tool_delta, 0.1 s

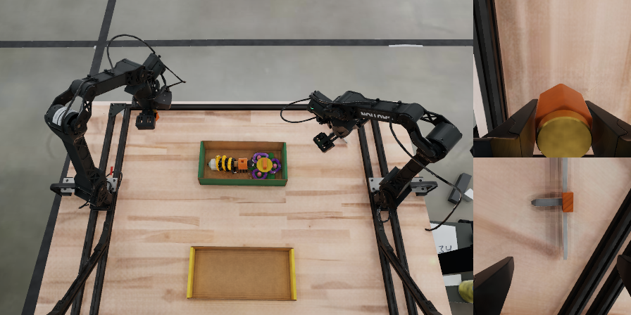R 352 980 522, 32 93 20, 79 -38 49, 79. L -311 979 607, 0 100 0, 0 0 -100, 34. Camera 1047, -1 91 41, 100 1 0

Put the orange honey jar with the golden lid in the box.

R500500500500500500501 L583507488501500540466
